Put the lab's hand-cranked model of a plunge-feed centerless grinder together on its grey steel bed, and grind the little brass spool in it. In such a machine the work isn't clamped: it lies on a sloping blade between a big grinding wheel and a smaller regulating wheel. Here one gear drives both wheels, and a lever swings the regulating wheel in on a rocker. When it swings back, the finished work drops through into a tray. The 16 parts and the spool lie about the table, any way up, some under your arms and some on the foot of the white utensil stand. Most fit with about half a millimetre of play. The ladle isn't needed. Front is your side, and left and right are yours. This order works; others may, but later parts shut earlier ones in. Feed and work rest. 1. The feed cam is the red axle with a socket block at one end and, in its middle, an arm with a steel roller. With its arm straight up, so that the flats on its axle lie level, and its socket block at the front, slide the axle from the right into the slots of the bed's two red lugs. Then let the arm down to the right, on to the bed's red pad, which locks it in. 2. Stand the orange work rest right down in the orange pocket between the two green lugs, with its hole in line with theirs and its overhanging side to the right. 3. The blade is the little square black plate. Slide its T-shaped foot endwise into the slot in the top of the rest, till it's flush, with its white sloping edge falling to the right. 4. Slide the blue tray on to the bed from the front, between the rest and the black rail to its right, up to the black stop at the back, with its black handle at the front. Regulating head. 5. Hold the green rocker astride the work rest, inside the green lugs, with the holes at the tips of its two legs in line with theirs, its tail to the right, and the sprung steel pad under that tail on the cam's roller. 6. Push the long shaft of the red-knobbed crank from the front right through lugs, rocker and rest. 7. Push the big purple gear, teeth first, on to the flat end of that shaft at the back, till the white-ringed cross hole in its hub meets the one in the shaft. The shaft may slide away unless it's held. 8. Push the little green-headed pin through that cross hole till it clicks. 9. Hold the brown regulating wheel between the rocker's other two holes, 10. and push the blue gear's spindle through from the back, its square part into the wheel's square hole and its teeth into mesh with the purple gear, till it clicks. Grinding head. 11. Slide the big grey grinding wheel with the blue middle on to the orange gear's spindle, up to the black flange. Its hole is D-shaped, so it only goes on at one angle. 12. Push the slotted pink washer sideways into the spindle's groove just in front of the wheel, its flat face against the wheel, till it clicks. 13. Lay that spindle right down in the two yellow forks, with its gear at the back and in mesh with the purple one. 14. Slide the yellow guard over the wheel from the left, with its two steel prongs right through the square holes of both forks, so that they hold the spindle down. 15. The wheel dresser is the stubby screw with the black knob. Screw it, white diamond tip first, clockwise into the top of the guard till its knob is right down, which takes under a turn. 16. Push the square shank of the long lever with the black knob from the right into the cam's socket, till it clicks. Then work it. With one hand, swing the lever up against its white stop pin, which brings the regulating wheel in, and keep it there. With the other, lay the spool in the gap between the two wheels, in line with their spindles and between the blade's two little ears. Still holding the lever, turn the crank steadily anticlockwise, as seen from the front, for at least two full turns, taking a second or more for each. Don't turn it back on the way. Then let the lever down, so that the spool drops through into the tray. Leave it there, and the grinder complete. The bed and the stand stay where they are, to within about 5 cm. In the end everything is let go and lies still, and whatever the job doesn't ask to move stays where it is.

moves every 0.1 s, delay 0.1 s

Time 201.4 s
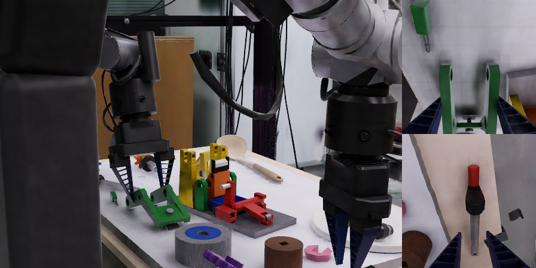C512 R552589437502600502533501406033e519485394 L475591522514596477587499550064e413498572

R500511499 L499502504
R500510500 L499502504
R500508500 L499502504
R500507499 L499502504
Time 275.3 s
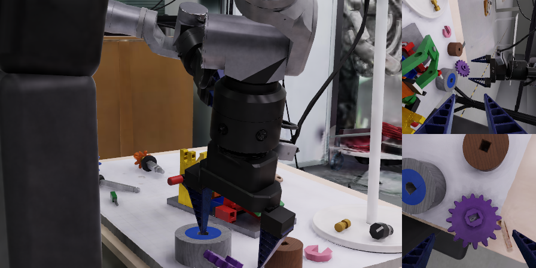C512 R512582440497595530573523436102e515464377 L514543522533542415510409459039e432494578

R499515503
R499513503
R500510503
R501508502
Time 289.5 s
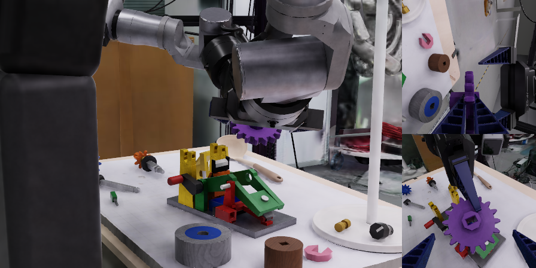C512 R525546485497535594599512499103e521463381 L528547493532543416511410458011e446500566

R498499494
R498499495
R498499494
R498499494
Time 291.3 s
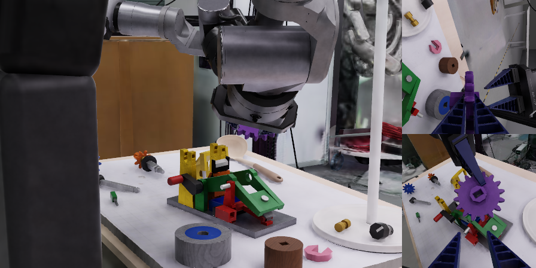C512 R519547481498542591597523491035e518460378 L528545500532550420500415447011e446496571

R489505510498503506500 L502500514506503495490
R492503507499502504500 L502499511505501497490
R492504507498503504500 L502499511505502497490
R492506509497503505500 L502500513506503496490
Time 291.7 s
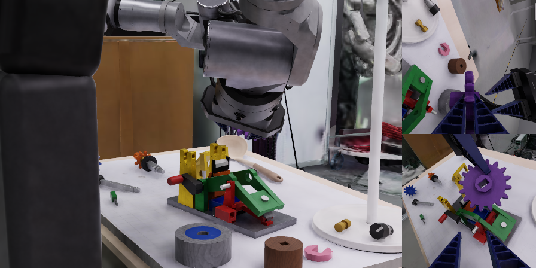C512 R516550484499545589594530486034e516464378 L529545504532554422493419441011e446494573

R490505510498503506500 L502501515506502496490
R491505509498504505500 L502501514506502496490
R489506509497504505500 L502500514506503496490
R492504508498503504500 L502499511505503497490
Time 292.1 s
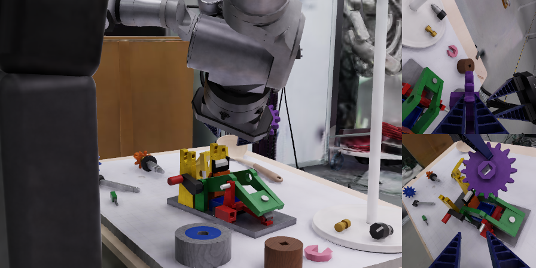C512 R512552487499549587591536481034e513469377 L529545508532558425487424436011e446492575

R494503508498503504500 L502500512505502497490
R492505508498504505500 L502500514506503496490
R491505509498504506500 L501501515506503496490
R491506509497504505500 L502500514506503496490
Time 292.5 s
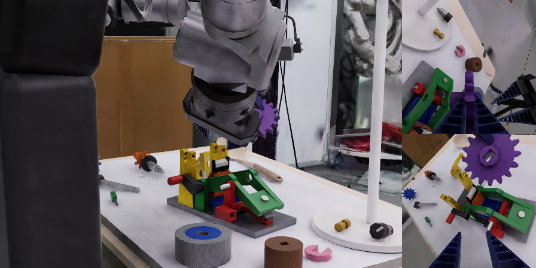C512 R508554489500552586588541475034e505475376 L530545513532561428481430432011e446490576

R491506510497504505500 L502500514506503496490
R493504507499503504500 L502499511505502497490
R494504507499503504500 L502501511505503497490
R493506508497504505500 L502501513506504497490
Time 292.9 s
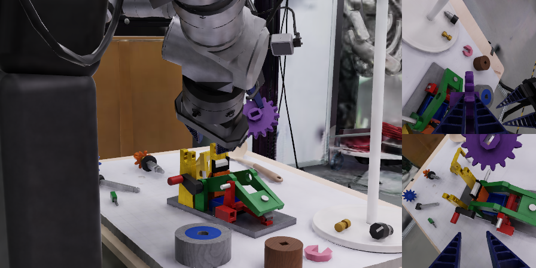C512 R504557493500555583583546469034e497483378 L530545517532565431474436428011e447488578

R491506509497505505500 L502502516506503497490
R491505509498505505500 L501502515506503496490
R491506509498505505500 L501502515506503497490
R494504507498503503500 L501501511505502498490
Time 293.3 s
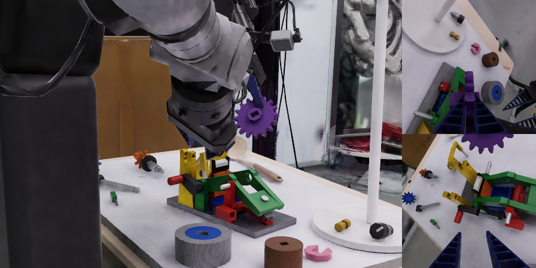C512 R501560495502559581578550462034e490489380 L531545522532568435468443425011e447487579

R493504507498503504500 L502502512505503497490
R493505508498504505500 L501504513506504497490
R491506509497505505500 L502504515506503497490
R491507509497505505500 L501504514506503497490
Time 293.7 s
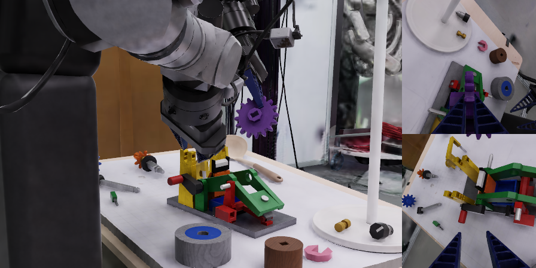C512 R497563499502563578572553455034e483495384 L531546526532572438461450422011e447485580

R491506510498505505500 L501504515507504497490
R494506506498504504500 L501503512505503498490
R493506506498504504500 L502505511505502498490
R492507507497505504500 L501508512506503498490
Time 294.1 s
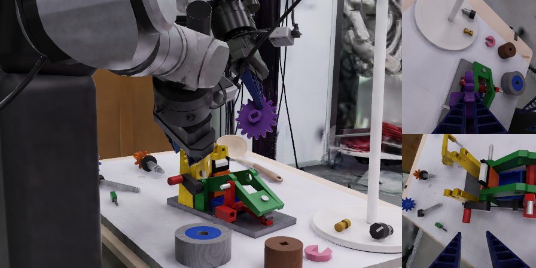C512 R494564501503565576566556450034e478499388 L531547530532575442456457421011e448484581

R491508509497505505500 L501508512506504498490
R490508509497505505500 L502507513506504498490
R491508509497505505500 L502508513506504497490
R492506507498503504500 L501506509505503498490
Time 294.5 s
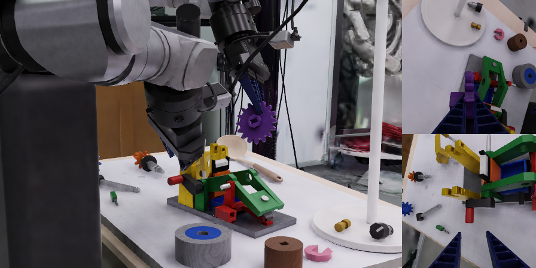C512 R491567505504568573559557443034e471502393 L532550534531578446450465421011e449483581

R496507507499502502500 L500509507505503498490
R497509509499502502500 L501512507506505497490
R497510511 L501515506507505497490
R499510511499502501500 L501515505507505497490
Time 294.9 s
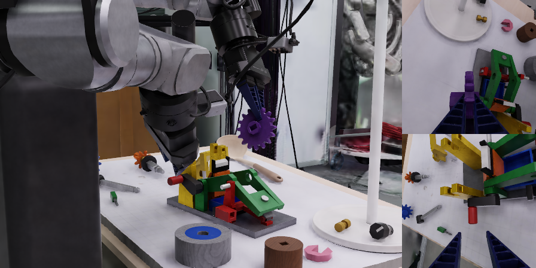C512 R488571508504570572555558440034e468505397 L532555536531581450444473421011e449483581

R499508508 L501510504505504498490
R499503504 L501510503505504499490
L502513502507505498490
L501515501507506497490
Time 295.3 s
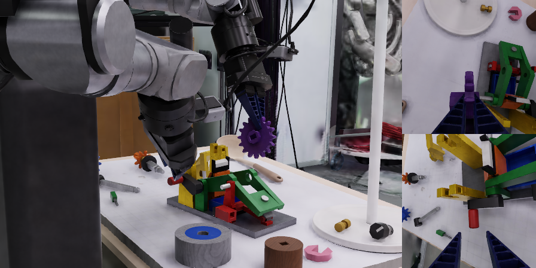C512 R488573510505570571554558439034e467506401 L532559537530584455438481424011e450484580

L500515501507506497490
L500511502505504499490
L500510501505504499490
L501511502506504498490
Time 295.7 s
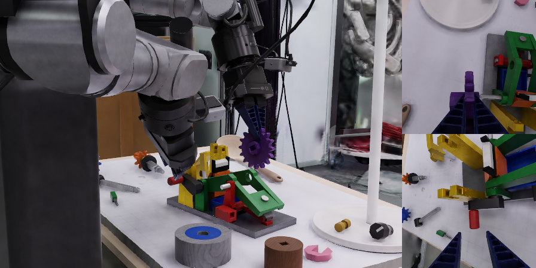C512 R488573510505570571554558439034e467506401 L532565538529587461432490427011e452485578

L500512500505505499490
L500511500505505499490
L500510502505503499490
L500509501504503499490
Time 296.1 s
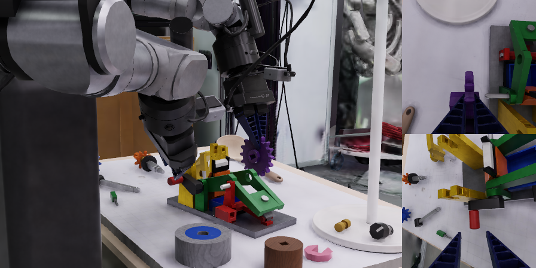C512 R488573510505570571554558439034e467506401 L532569537528589465428495431011e453486576

L501506501503502499490
L500505502
L500505501
L499506500
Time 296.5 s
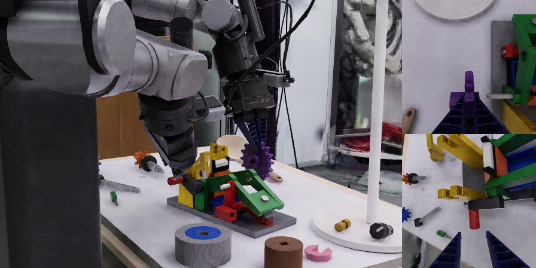C512 R488573510505570571554558439034e467506401 L532571537528590467426498433011e454487576

L498507500501501500490
L498506501
L499506501
L499506501
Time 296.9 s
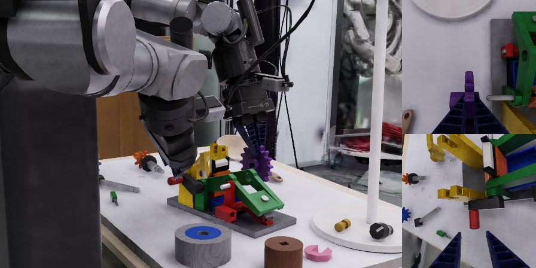C512 R488573510505570571554558439034e467506401 L532574537528590467425499433011e454488575

L499506501
L498506501
L498506501
L498506501501501500490
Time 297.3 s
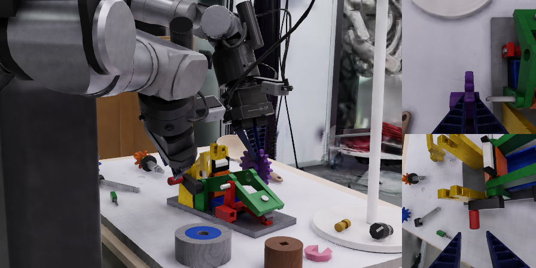C512 R488573510505570571554558439034e467506401 L531575537528590467425499433011e454488574

L499506501
L499506501
L499505501
L499503501
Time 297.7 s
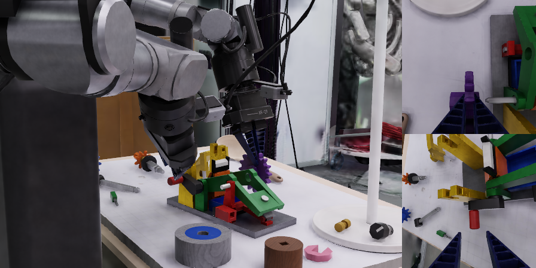C512 R488573510505570571554558439034e467506401 L531577536528590467425499434011e454489574

L499502501
L499502501
L500501501
hold
hold
L500501502
L500501502
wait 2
R501506505
R501511510
R500509508
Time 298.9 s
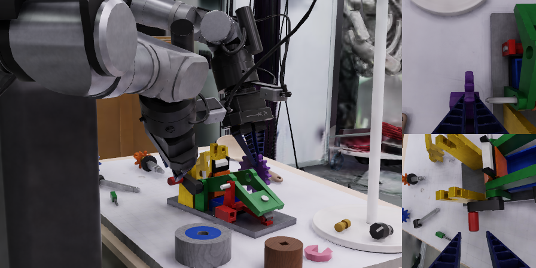C512 R488574512505570571553558439034e467507402 L531578536528591468425499434011e454489573

R500507506
R501507506
R501506506
R500505504
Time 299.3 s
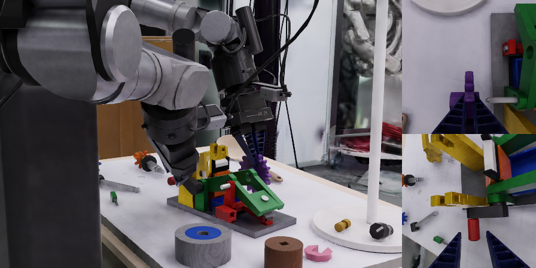C512 R489577514505570571553558438034e468509405 L531578537528591468425499434011e454489573

R500504504
R499503503
R499502503
R500503503e508501500
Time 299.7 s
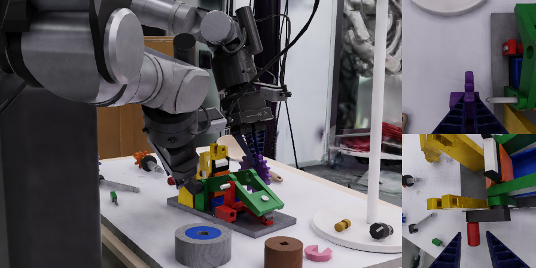C512 R489579516505570571553558438034e469509407 L531578537528591468425499434011e454489573

R500503504e509501501
R500503502
hold
hold
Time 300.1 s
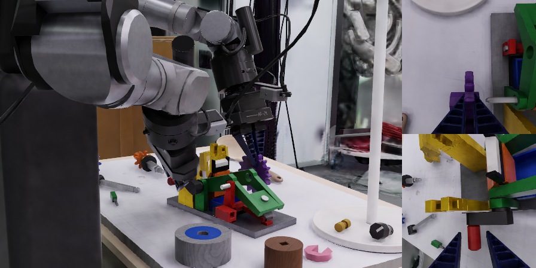C512 R489580517505570571554558439034e471510407 L531578537528591468425499434011e454489573

hold
hold
R500500500500500500466
R500500500500500500466
R500500500500500500480
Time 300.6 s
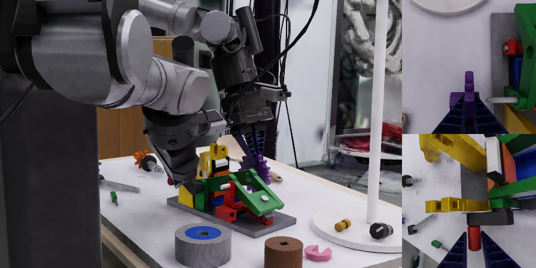C512 R489580517505570571554558439018e471510407 L531578537528591468425499434011e454489573

R500500500500500500486
R500500500500500500486
R500500500500500500486
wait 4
R500499499
R500497499
R501495498
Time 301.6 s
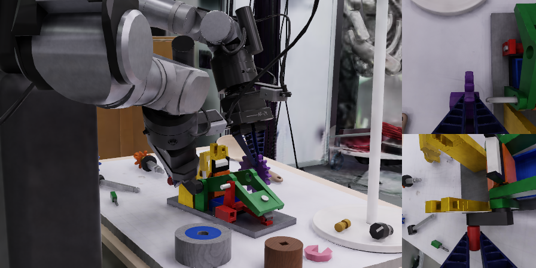C512 R489580517505570571554558439015e471510407 L531578537528591468425499434011e454489573

R502494497
R503492496
R504492495
R504493495
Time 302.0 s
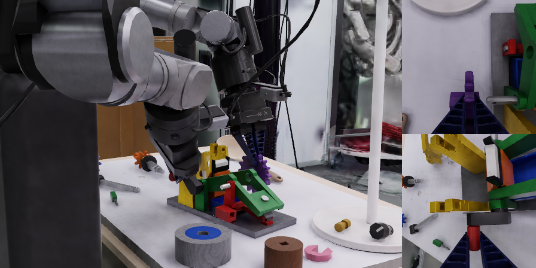C512 R490578516505571571554558439015e472509406 L531578537528591468425499434011e454489573

R504494495
R504496495
R503497496
R501499498
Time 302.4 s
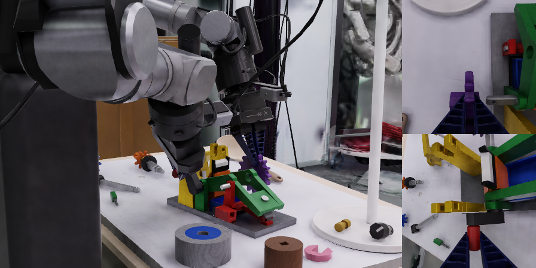C512 R491576514505570571554558439015e473509404 L531578537528591468425499434011e454489573

hold
hold
hold
L499500499
L499499499500500499490
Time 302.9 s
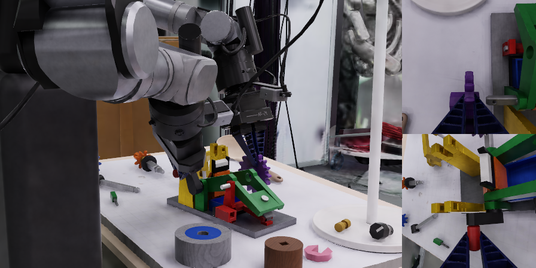C512 R492576514505570571554558439015e473508404 L531578537528591468425499434011e453489573

L498499498499500499490
L498499497498500499490
L497499496
L497498497499500499490
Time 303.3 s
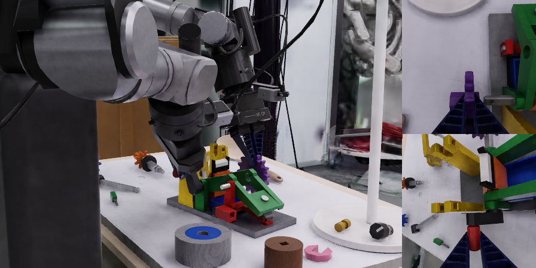C512 R492575514505570571554558439015e473508404 L530578536529590467425500434011e452490574

L498498497
L498499498
L499499498
L498499498
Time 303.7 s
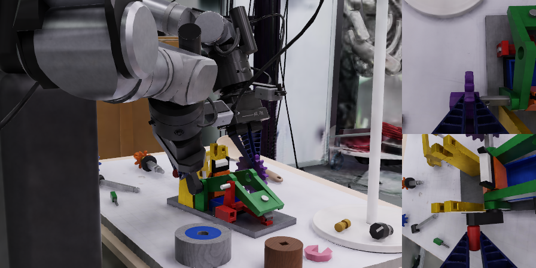C512 R492575514505570571553558439015e473508404 L529577535529589466425500434011e451490574

L498499498
L497500498
L497500498
L497500498
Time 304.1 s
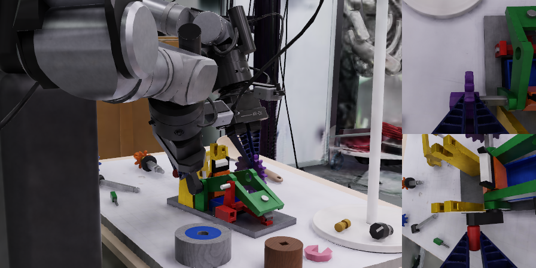C512 R492575514505570571554558439015e473508404 L528577534529589466425500434011e450490575

L497500497
L496500496
L496500496
L497500497
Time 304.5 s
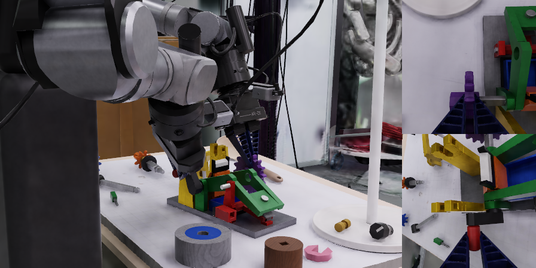C512 R491575514505570571554558439015e473508404 L528577534530589467425501434011e450490575

L497500497
L497500497
L497500497
L497500497
L497500497
L497500497
L497500497
L497500497
L497501497
L498501497
L498500497
L499500499497500499490
L500500500495500498490
L503500504496499498490
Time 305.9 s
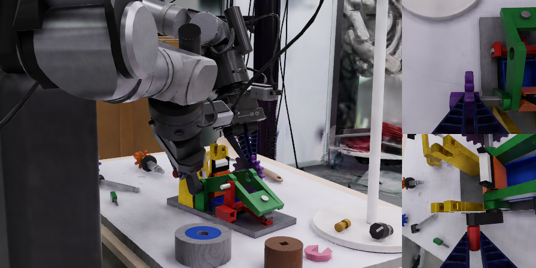C512 R492576514505570571554558439015e473508404 L527577533530588464424499435011e449490575

L504500505
L506500506
L506499505
L505499505
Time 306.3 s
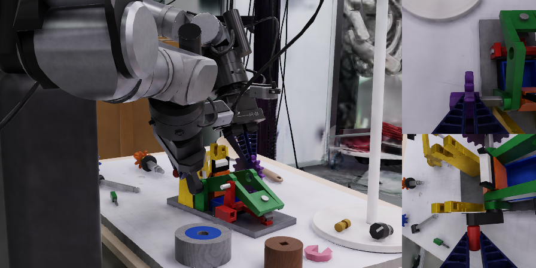C512 R492575514505570571554558439015e473508404 L527577533531587461425498434011e448491575

L504499503
L504499503
L503499503
L503499503
L503499503
L503499502
L503499502
L503499502
L503499502
L503499502
L502499502
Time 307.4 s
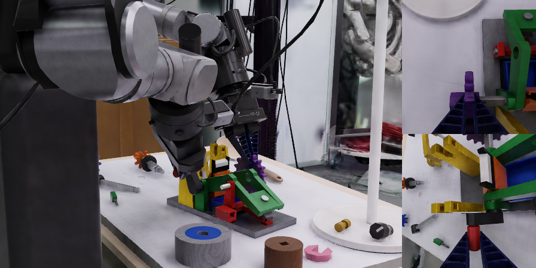C512 R492575514505570571554558439015e473508404 L528577535532587462425499434011e448491575

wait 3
L500500499
hold
L498500498
L497500497
L495500496
